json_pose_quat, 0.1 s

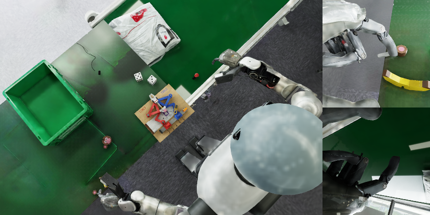R 348 -342 128, 17 18 -97, 98 -1 18, 54, tips 96 90 104, 39 160 136, 15 103 70, -4 109 76, -20 105 68. L 291 521 58, 49 -8 -87, -22 -98 -3, 62, tips 99 -95 96, 42 -165 135, 15 -102 70, -3 -112 70, -17 -107 70. Camera 246 168 1236, 14 -12 -98, -68 -73 -1
{"right": {"position": [0.348, -0.342, 0.128], "rotation": [0.000, -0.699, -0.704, -0.125], "gripper": 0.054, "thumb": [0.096, 0.090, 0.104], "index": [0.039, 0.160, 0.136], "middle": [0.015, 0.103, 0.070], "ring": [-0.004, 0.109, 0.076], "little": [-0.020, 0.105, 0.068]}, "left": {"position": [0.291, 0.521, 0.058], "rotation": [0.012, 0.960, -0.109, 0.257], "gripper": 0.062, "thumb": [0.099, -0.095, 0.096], "index": [0.042, -0.165, 0.135], "middle": [0.015, -0.102, 0.070], "ring": [-0.003, -0.112, 0.070], "little": [-0.017, -0.107, 0.070]}}

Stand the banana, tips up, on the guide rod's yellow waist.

{"right": {"gripper": 0.058, "thumb": [0.095, 0.090, 0.104], "index": [0.039, 0.159, 0.136]}, "left": {"position": [0.291, 0.527, 0.058], "rotation": [0.015, 0.962, -0.090, 0.258], "gripper": 0.059, "thumb": [0.099, -0.094, 0.096], "middle": [0.015, -0.101, 0.070]}}
